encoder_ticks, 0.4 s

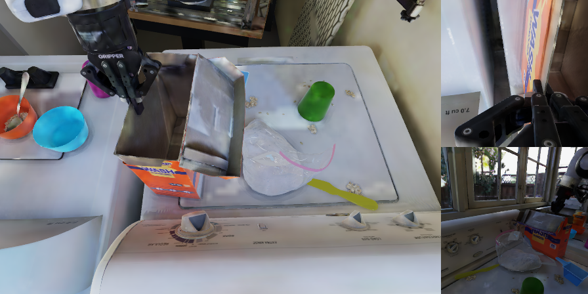R joints 7 20 2 -103 7 139 -4, 700 124 195, 26 13 -96, -15 98 10, 4. Camera 917 332 547, -44 -11 -89, -23 97 0
2126,2271,2071,874,2133,3633,2001,4

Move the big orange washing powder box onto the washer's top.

2126,2271,2071,874,2133,3634,2001,28
